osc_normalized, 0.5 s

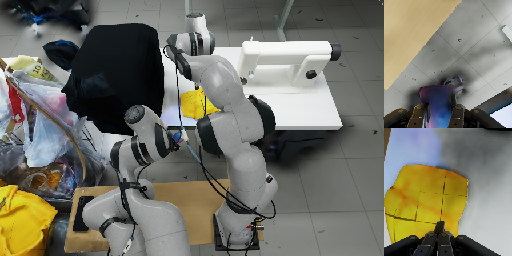R 561 -63 827, -19 -2 -98, 94 29 -19, 1. L 260 51 806, 15 -24 -96, 71 70 -7, 31. Camera -149 -38 1696, 48 1 -88, -2 -100 -2

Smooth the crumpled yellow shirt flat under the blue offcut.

[0.017, 0.087, -0.039, 0.001, -0.004, 0.000, 0.95, 0.000, 0.000, 0.000, 0.000, 0.000, 0.000, 1.00]
